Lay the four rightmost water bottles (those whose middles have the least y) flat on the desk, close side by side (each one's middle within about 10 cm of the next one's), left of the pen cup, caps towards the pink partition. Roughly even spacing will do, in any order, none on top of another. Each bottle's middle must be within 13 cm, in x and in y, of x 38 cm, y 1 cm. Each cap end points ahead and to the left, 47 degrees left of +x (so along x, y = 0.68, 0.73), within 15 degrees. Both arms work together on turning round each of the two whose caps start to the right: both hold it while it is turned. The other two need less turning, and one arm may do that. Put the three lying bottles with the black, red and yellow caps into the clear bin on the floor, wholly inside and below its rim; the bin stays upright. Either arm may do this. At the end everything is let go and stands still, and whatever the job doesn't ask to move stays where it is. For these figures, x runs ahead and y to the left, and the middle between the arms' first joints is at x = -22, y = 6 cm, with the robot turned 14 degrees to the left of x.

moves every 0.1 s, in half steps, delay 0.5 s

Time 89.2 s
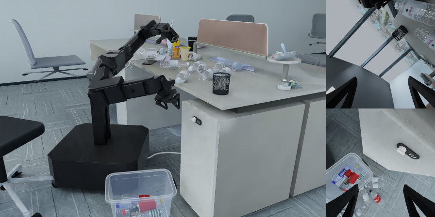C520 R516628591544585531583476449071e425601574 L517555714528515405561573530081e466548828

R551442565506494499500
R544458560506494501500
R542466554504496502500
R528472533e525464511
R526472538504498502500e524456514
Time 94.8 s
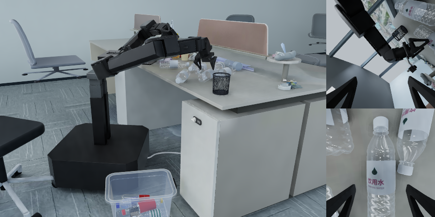C520 R567603676525592530586493450080e487557629 L517555714528515405561573530081e466548828

R494540483494500505500e501508494
R494536484
R493534489
R493526495
R493526491
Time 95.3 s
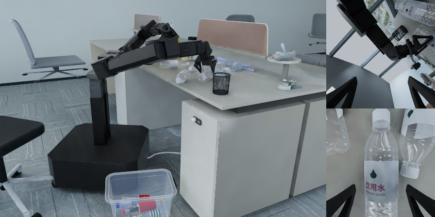C520 R568607676525592529586493450080e488559628 L517555714528515405561573530081e466548828

R493524489
R493522489
R493522489
R495518490
R497510490
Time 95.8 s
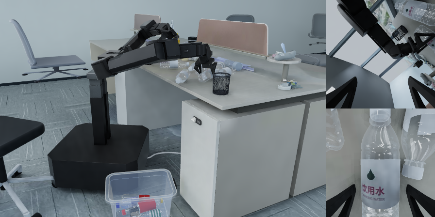C520 R568609675525593529586493450080e488559628 L517555714528515405561573530081e466548828

R500502496
hold
R500500500500500500464
R500500500500500500464
R500500500500500500477
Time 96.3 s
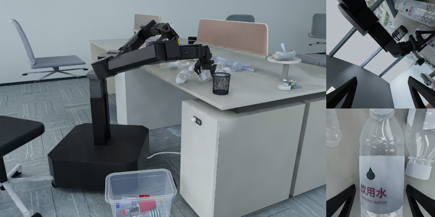C520 R567612674523593528587493450080e488560628 L517555714528515405561573530081e466548828

R500500500500500500493
R500500500500500500493
R500500500500500500493
hold
hold
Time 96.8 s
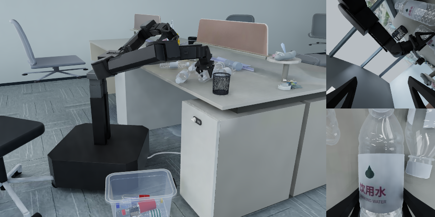C520 R567612674523593528587493450051e488560627 L517555714528515405561573530081e466548828

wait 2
R496458502
R492416505502500498490
R491388491509510491490
R491380475512520485504
R481410448513528487500
R474448440511530491500
R477478470506514497500
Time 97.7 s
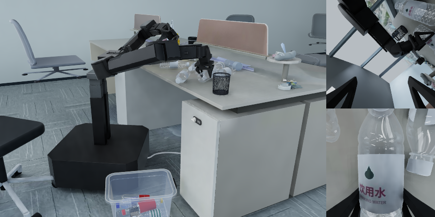C520 R565610673520594526587495451051e486558626 L517555714528515405561573530081e466548828

R477490470502516500500
R479498456502528502500
R470504439502530504490
R471510431505532506490
R465530453503528512504
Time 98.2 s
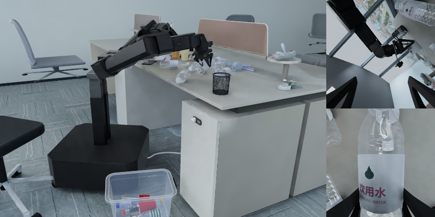C520 R563593661535590527573492432051e476552616 L517555714528515405561573530081e466548828

R462542478501522514500
R467536491499512512500
R480530502501504506500e496516484
R492524503e501520486
R497530506
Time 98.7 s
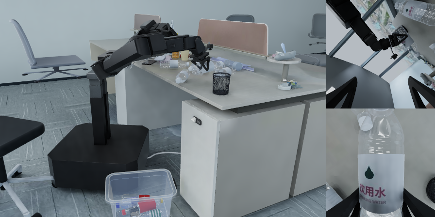C520 R558597647537591518551496414051e469552608 L517555714528515405561573530081e466548828

R497526506502498502490
R499514506500498500504
R500512504
R500514502
R498516502
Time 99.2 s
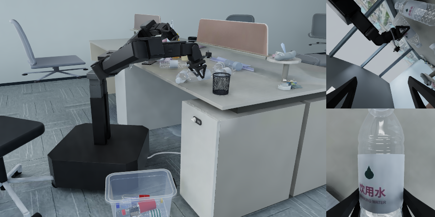C520 R554607645532593515545499411051e467554605 L517555714528515405561573530081e466548828

R498514500
R498512502
R500508500
R500504500
hold
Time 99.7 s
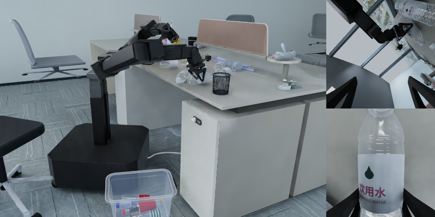C520 R554611646532593515546499411051e468556604 L517555714528515405561573530081e466548828

hold
R500500500500502500519
R500500500500502500519
R498502500500500500513
hold
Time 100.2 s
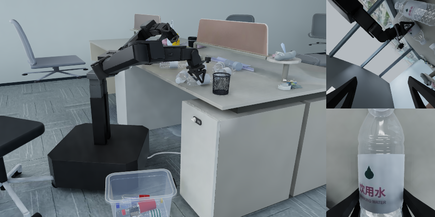C520 R554612646532593516546499411051e468557604 L517555714528515405561573530081e466548828

R498458500502500498500
R500414500504500496500
R511376513505496485500e480470504
R523358526506494477500e485468512
R530382555504484476500
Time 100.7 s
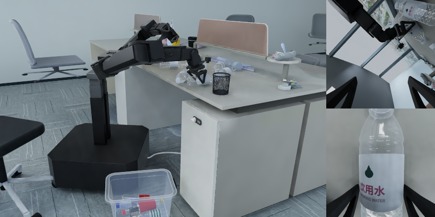C520 R554612646533593515545499411068e467556604 L517555714528515405561573530081e466548828

R534404579502476478500
R530438597500472484500
R528460592501476488500
R524476578501480492500
R524488578503478494500
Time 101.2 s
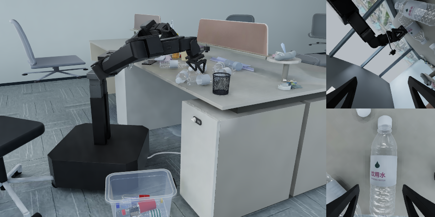C520 R554593648538591519551497414068e466553605 L517555714528515405561573530081e466548828

R523500584502478496500
R521504582502480498500
R517502585502478500500
R515500585502478502500
R517502583502480502500
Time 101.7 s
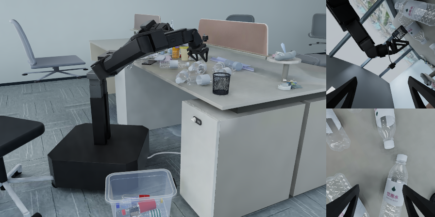C520 R558586668540587528568491428068e472550614 L517555714528515405561573530081e466548828

R513504587502478502500
R507504588502478504500
R506502582505482506500
R506496558504488504500
R505496548504492504500
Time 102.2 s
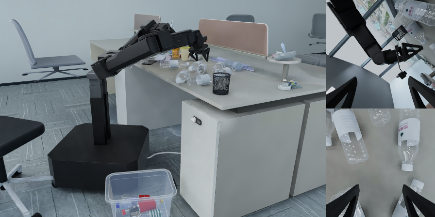C520 R561590685534588534581491442068e481551624 L517555714528515405561573530081e466548828

R503494544504492504500
R501496552504490504500
R499496550504490504500
R500494540504494502500
R503492532504496502500
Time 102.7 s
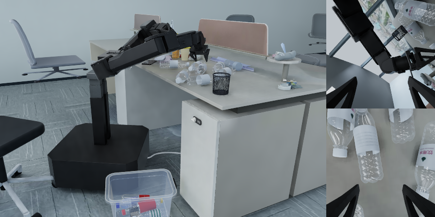C520 R561592698526589537589493454068e487553635 L517555714528515405561573530081e466548828

R501492532504494502500
R500494536504494502500
R500496536504494504500
R499494532504496504500
R503492526
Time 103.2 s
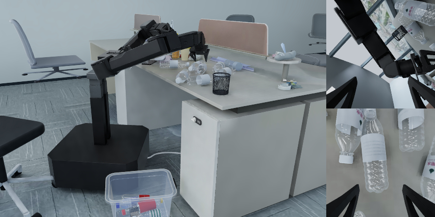C520 R561593704522590538591495460068e490554640 L517555714528515405561573530081e466548828

R500492522
R500490520
R500490520
R498490520
R500492520
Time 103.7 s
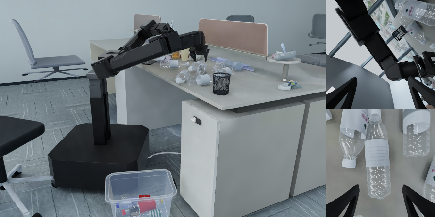C520 R561594708519590539593496463068e491555642 L517555714528515405561573530081e466548828

R499494514
R501496508
hold
hold
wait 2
R498530502498492498519
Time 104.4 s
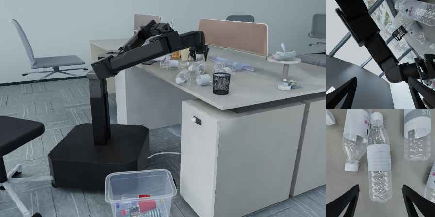C520 R561593710519589541593497463068e491555644 L517555714528515405561573530081e466548828

R498556502496488498519
R498554496494492501511
R498548496494496503500
R497542494494498499500
R495546494494498501500
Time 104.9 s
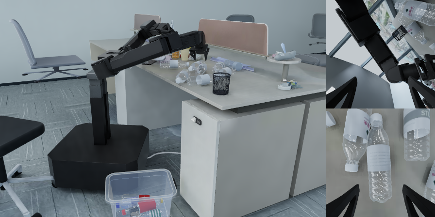C520 R561593711518589542594497465076e492556644 L517555714528515405561573530081e466548828

R493542493494498503500
R497536490494500501500
R497530488494500499500
R495530490494498501500
R497532486494498501500
